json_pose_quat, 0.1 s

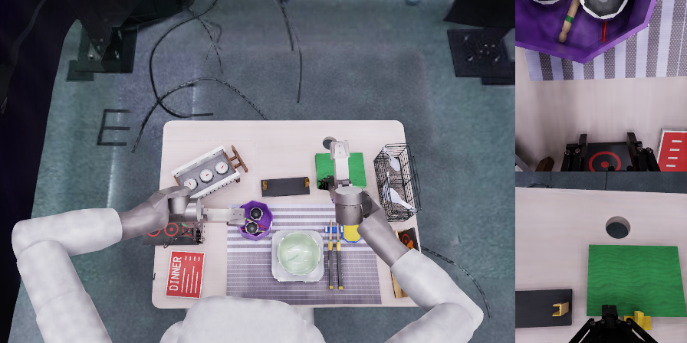R 497 -250 72, 56 1 -83, 3 -100 0, 0. L 357 138 16, 0 -7 -100, -100 0 0, 49. Camera 74 -17 1281, 35 -1 -94, -1 -100 1
{"right": {"position": [0.497, -0.250, 0.072], "rotation": [0.003, -0.956, -0.016, -0.294], "gripper": 0.000}, "left": {"position": [0.357, 0.138, 0.016], "rotation": [0.026, 0.708, -0.705, 0.024], "gripper": 0.049}}

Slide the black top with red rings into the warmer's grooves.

{"right": {"position": [0.498, -0.250, 0.072], "rotation": [0.003, -0.956, -0.016, -0.293]}, "left": {"position": [0.356, 0.141, 0.016], "rotation": [0.025, 0.708, -0.706, 0.022], "gripper": 0.050}}
